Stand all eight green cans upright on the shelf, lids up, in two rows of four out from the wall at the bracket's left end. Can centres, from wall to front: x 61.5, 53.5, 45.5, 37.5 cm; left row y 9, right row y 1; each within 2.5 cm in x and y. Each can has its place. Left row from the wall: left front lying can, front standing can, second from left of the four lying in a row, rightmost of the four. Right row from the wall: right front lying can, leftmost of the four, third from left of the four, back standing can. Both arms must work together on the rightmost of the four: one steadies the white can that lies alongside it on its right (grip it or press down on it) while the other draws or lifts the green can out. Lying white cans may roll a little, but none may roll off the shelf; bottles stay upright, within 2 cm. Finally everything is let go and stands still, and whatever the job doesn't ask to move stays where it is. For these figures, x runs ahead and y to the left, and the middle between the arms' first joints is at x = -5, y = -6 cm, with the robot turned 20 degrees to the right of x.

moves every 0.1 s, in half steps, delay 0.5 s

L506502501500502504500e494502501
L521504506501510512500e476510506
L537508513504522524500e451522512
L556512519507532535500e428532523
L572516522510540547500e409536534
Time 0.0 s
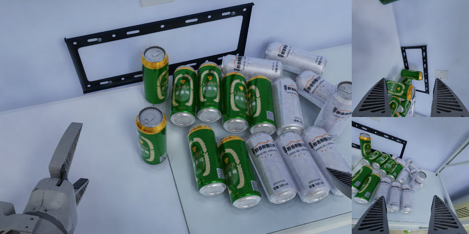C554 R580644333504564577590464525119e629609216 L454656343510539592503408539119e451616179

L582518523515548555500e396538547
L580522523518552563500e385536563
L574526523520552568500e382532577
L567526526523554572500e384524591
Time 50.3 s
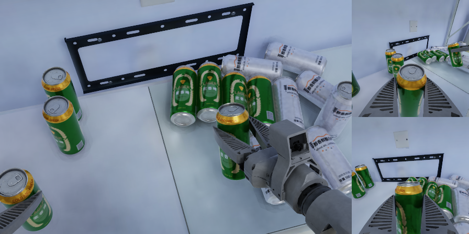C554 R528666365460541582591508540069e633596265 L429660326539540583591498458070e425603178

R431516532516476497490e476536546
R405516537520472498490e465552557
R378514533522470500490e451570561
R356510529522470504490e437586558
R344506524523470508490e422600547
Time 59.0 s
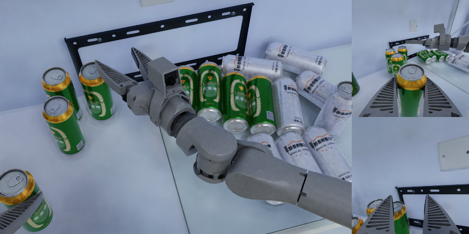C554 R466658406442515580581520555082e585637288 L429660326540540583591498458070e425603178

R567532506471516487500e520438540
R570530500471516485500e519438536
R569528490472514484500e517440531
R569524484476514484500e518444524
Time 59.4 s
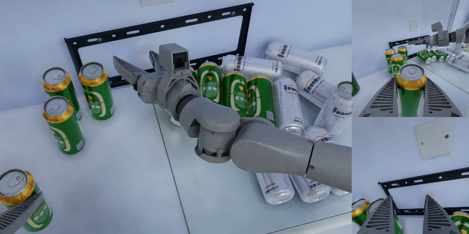C554 R476666411453536581588527539082e589627298 L429660326540540583591498458070e425603178

R566520480479512486500e516450521
R557514481481510488500e514456517
R551510483485508489500e511462513
R537508485489506491500e509472509
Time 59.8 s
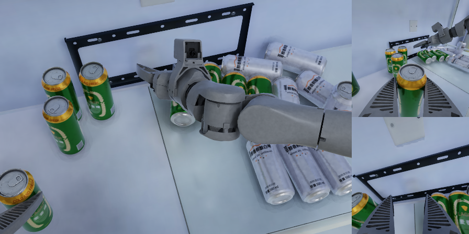C554 R490674410467558574594525522082e592616305 L429660326540540583591498458070e425603178

R523504490493504495500e505484506
R510502495e502494502
R504504496
R502506496
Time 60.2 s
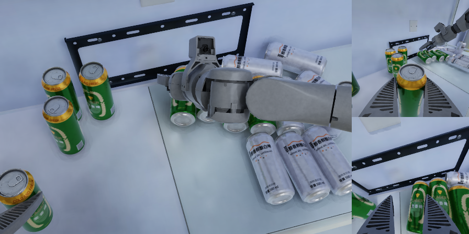C554 R501678406478571567597520512082e595608308 L429660326540540583591498458070e425603178

R502506496
R502506496
R502504498
hold
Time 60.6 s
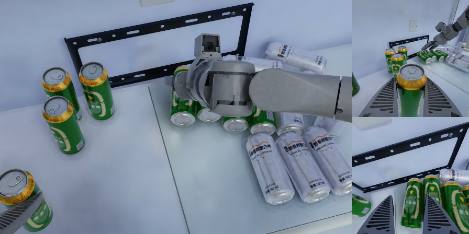C554 R504678405481573566598518509082e595605309 L429660326540540583591498458070e425603178

hold
R499508506496500498500
R495514514490498499500
R490512521488496499500
R490506525488498499500e470468525
R488504525490498501500e468466525
R489502529492498499500
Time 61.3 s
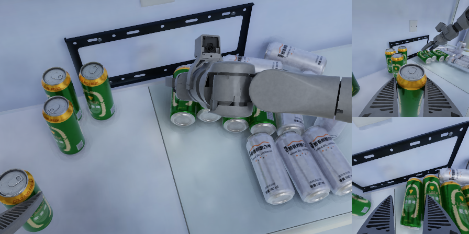C554 R504680405481574565598517509082e594604310 L429660326540540583591498458070e425603178

R490506525490498499500
R488510521488496499500
R488508521488496499500
R488508523488498499500
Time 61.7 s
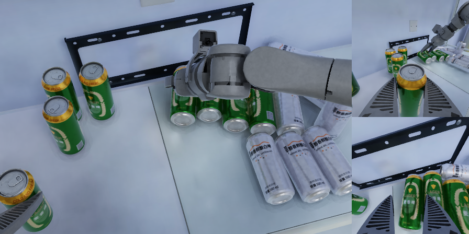C554 R503684408481580557598518509082e589601313 L429660326540540583591498458070e425603178

R486508521488498499500
R484508522488498501500e431488512
R485510513494498501500
R487510507
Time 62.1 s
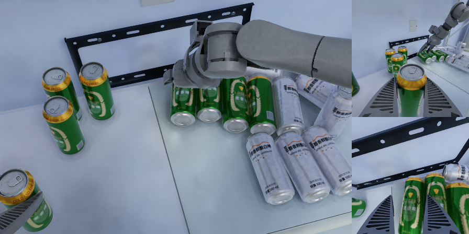C554 R502687412481585549598517509082e581598316 L429660326540540583591498458070e425603178

R488516501
R492522501
R492524499
R490526497
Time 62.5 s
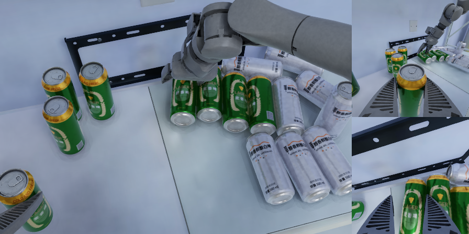C554 R501689416481588543598517508082e571597318 L429660326540540583591498458070e425603178

R490526499
R490526499
R492524501
R492522501
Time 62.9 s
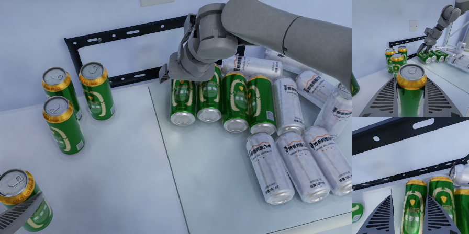C554 R500692416481588543598517509083e568598318 L429660326540540583591498458070e425603178

R492518501
R494516499
R496514498
R496512498
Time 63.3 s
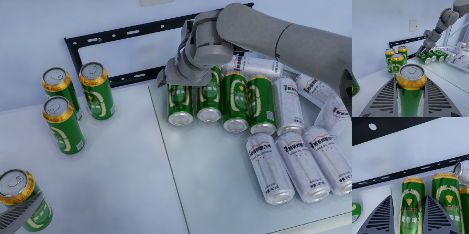C554 R498696416481588542598517509083e565600318 L429660326540540583591498458070e425603178

R498510500
R498508500
R498506500
R498506500
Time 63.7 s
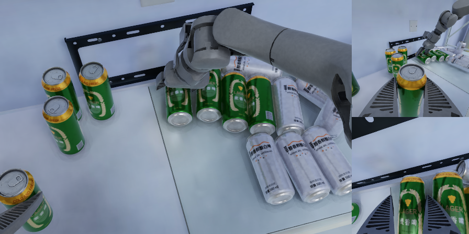C554 R497698416480588543598517509083e563602317 L429660326540540583591498458070e425603178

R500506498500500500492
R500504498500500500492
R500498500500500500484
R500496500500500500487
